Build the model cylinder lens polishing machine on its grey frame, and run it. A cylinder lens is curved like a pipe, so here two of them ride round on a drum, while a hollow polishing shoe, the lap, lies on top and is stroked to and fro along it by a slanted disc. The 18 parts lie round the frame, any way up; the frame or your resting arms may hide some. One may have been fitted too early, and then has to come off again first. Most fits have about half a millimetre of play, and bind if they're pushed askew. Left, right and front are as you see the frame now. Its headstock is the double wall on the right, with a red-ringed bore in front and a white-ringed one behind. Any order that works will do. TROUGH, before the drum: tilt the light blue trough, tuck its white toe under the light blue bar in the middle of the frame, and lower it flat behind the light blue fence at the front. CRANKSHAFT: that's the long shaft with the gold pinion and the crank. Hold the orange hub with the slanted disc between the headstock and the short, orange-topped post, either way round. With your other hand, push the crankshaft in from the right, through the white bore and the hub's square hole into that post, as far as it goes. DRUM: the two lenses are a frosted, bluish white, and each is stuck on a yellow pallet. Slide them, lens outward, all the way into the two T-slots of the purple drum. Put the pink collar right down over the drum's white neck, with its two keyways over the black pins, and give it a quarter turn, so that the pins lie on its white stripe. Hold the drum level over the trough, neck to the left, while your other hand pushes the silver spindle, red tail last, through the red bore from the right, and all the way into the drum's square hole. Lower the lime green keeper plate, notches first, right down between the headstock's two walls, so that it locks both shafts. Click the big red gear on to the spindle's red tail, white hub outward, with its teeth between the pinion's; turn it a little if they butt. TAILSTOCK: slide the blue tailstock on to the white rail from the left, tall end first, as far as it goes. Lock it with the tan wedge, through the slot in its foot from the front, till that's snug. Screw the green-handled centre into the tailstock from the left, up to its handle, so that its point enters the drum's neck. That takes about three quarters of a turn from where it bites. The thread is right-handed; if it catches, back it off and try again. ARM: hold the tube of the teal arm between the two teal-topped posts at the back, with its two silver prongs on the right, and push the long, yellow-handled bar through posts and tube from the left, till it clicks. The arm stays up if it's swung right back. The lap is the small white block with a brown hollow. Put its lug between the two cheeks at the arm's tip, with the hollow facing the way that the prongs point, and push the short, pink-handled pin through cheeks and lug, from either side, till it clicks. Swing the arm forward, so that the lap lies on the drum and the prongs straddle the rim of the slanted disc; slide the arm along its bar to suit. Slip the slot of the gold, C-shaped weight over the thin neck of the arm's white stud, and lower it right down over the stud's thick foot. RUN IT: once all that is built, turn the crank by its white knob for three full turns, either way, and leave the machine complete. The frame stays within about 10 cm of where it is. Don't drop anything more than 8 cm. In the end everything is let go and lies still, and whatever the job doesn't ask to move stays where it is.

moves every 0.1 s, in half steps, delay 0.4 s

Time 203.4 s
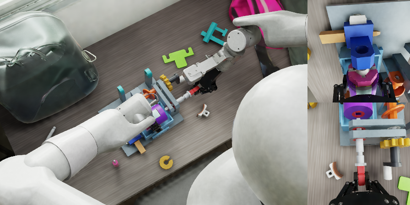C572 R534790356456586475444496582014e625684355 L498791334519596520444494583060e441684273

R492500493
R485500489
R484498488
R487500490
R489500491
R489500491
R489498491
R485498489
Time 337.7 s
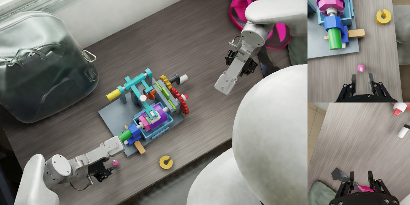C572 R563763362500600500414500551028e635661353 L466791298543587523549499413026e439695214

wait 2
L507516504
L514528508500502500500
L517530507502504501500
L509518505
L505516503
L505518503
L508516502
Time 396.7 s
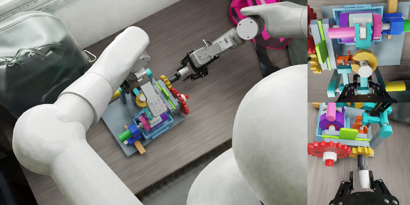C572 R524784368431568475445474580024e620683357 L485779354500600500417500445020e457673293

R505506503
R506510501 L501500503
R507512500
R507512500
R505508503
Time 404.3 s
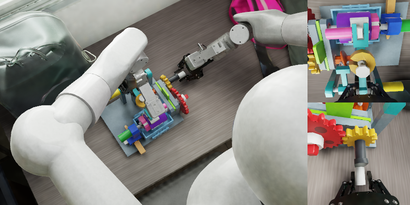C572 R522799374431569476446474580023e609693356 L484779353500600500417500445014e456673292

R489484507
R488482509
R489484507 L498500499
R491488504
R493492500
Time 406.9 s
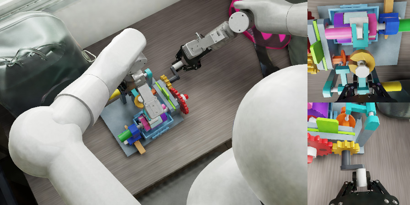C572 R519787376431568476447474580018e612687358 L483779353500600500417500445020e455673291

R506494490 L504502500
R507496488 L503500502
R508496486
R506498490
R504500493
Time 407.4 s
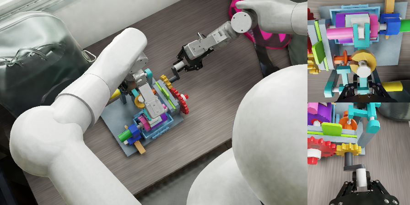C572 R520785375430568476447473580018e615685358 L484779353500600500417500445020e455673292

R503502495
R503502495
R502502497
R502504497
R502504497
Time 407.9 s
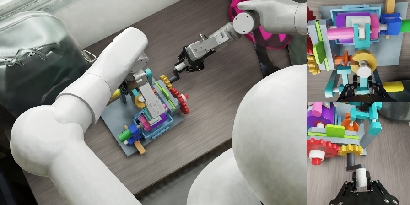C572 R521784374430568477447473580018e617684358 L484779353500600500417500445020e456673292

R502504497
R502502497
R502502497
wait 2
R507500488498498499514 L502500501
R512498479 L503502502
R517500475 L505502503
R517500480501502498493 L505500503
R513502489501502498490
R511504493500500500493
R509504496 L502500501
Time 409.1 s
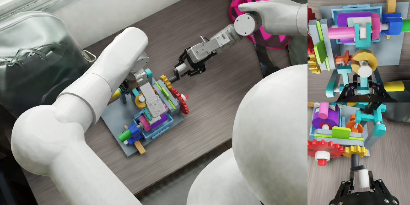C572 R522783370431567475446474580031e618683357 L485779353500600500417500445020e456673292

R511508493
R509506496
R505506499 L502502501
R505508499
R509510496
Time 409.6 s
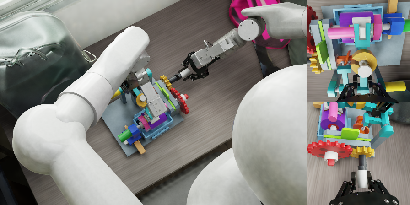C572 R525784367431568475445474580022e621683357 L485779354500600500417500445020e456673292

R508508498 L502500501
R503504502
R502502504
R502500504
R501500505
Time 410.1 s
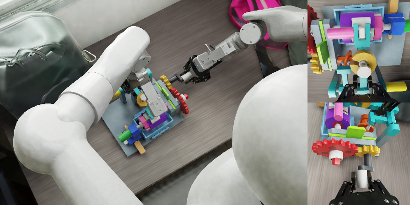C572 R526786365431568475445474580022e621683356 L486779354500600500417500445020e457674293

R501500505
R501500505
R500500504
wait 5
R501504498500500500494 L502500501
R503510495500500500494
R505516491500500500488
R507520488500500500489 L502500501
R507524488499500497494
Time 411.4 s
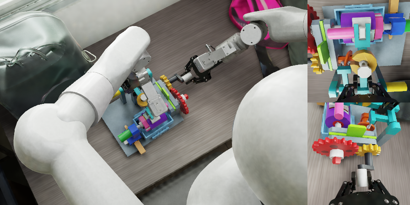C572 R526786366431568476446474580021e622684356 L486779354500600500417500445020e457674293

R506526490499500497494
R503526495499498497494
R502526497498498499504 L498500499
R500526500
R499524502 L497500498
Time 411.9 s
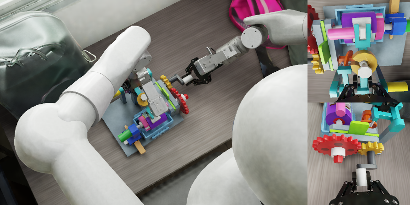C572 R527790365430568476447473580019e621685356 L486779354500600500417500445020e457674293

R495522504 L495500497
R494520506 L493500496
R493516508 L493500496
R493512508 L493498496
R493510508 L495498497
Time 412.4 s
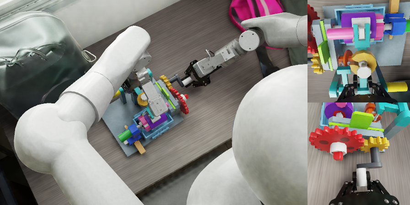C572 R526795366431568476446474580018e617688356 L486779354501600500417500444020e457674293

R493508508 L496500500
R492506509 L496500500
R492504509 L496500500
R494502506 L497500498
R498500503 Le496508495
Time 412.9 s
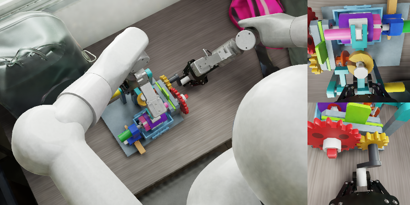C572 R525798368431568475446474580018e614691356 L485779353501600500417500444020e456673292

R499500502
hold
hold
hold
hold
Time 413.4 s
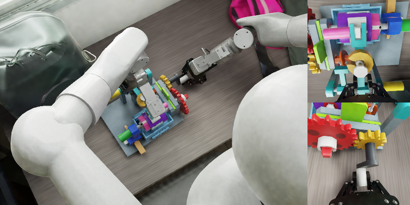C572 R524798369431568475446474580018e613692356 L484779353500600500417500444020e456674292

R492500509502502501514 L502500501500500500488
R486500520 L501500503500500500489
R482498522 L499500502500500500492
R482496519500500500493 L496500500500500500495
R486494513499500502490 L498500499500500500495
R486490513501500503493 L498500499500500500495
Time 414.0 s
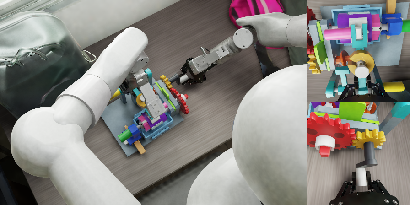C572 R523799371431568477447474580029e612692356 L485779353501600500417501445014e455674291

R488490512 L498500499500500500504
R488488512
R490490508 L498500499
R490488508
R490486508 L498500499
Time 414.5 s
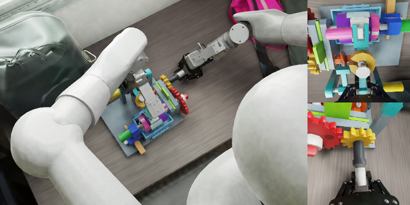C572 R521798374431568476447474580022e609693356 L484779353501600500417500445014e455674291

R488484509 L497500498
R490486508 L497500501
R493490505 L497500501
R495494501
R496496500
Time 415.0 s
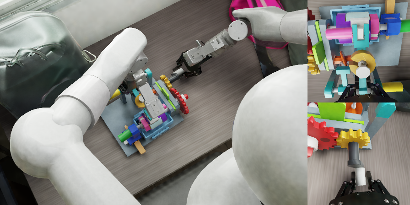C572 R520796376431568476447474580022e608693356 L484779353501600500417500445014e455674291

R496496500
R496496500
R496496500
hold
hold
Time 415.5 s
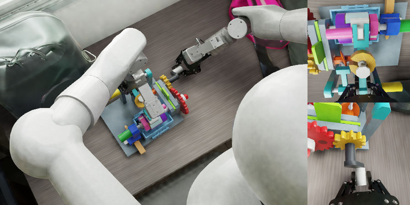C572 R520796376431568476447474580022e608692357 L484779353501600500417500445014e455674291

hold
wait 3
R500500500500500500510 L500500500500500500514
R500500500500500500510 L500500500500500500510
R500500500500500500507 L501498498500500500507
hold
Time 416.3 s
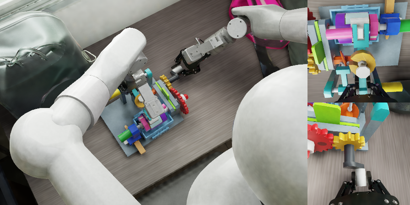C572 R519795376431568476447473580022e608692357 L484779353501600500417500445014e455674291

hold
hold
R518484506 L503478499
R535466511 L502458501
R544440519 L500438504
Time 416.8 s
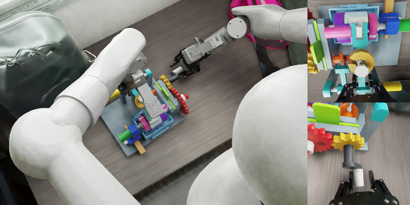C572 R519795376430568476447473580032e609691357 L483779353500600500417500445024e454673291

R544422516 L501430503
R537418517 L501428503
R535424516 L501434503
R522456510 L500462504
R509484508 L501486503e503484502
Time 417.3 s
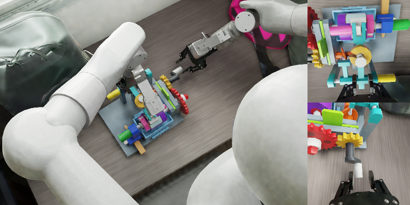C572 R525784378430568476447474580032e616685357 L483769352500600499417500445024e453669290

Le503490502
hold
hold
hold
hold
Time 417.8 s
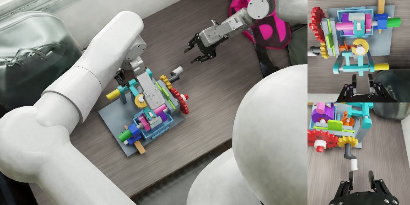C572 R529775380430568477447473580032e624678357 L483760353500600500417500444024e451663289

hold
hold
hold
hold
hold
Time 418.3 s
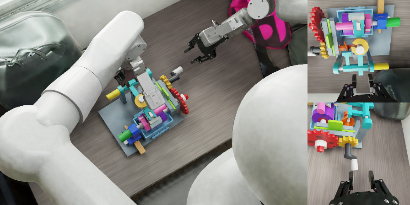C572 R529775380430568476447473580032e624678357 L483760353500600500417500445024e451662289

hold
hold
hold
hold
hold
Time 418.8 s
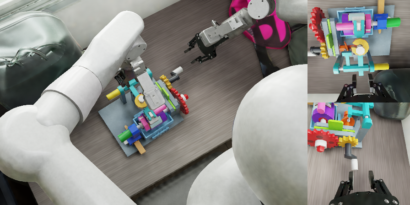C572 R529775380430568476447473580032e624678357 L484760353501600500417500445024e451662289

done
